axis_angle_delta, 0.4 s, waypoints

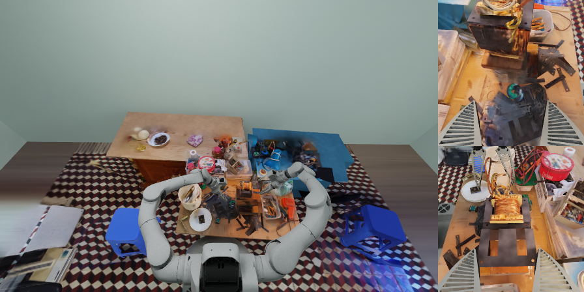R 531 -321 282, 5 57 -82, 99 -10 -1, 99. L 515 -56 208, 4 -48 -87, -100 -7 0, 112. Camera -69 18 1460, 65 -2 -76, -1 -100 2

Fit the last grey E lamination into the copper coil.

right position: 0.0 0.0 0.0; rotation: 0.46 0.43 0.78 0.1; gripper: 9.6
left position: -5.6 5.3 -12.8; rotation: 0.05 0.04 1.00 14.6; gripper: 11.4
